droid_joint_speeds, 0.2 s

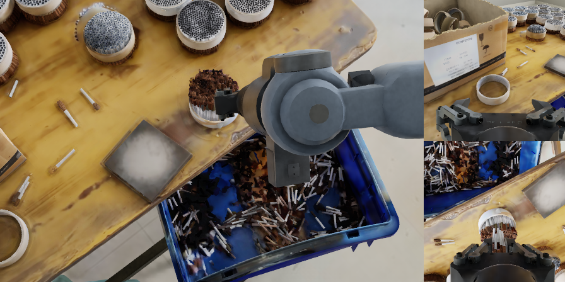R joints 10 49 -55 119 -46 1 -76, 468 -58 83, 49 11 -87, 11 98 18, 21. L joints 108 -80 -73 -135 -14 34 44, 304 335 80, 79 -21 -57, -25 -97 0, 103. Camera 143 78 904, 31 -11 -95, -33 -95 0

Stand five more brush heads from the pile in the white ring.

[0.16, 0.17, -0.33, 0.02, -0.21, -0.15, -0.10, 0.83, 0.00, 0.00, 0.00, 0.00, 0.00, 0.00, 0.00, 0.00]
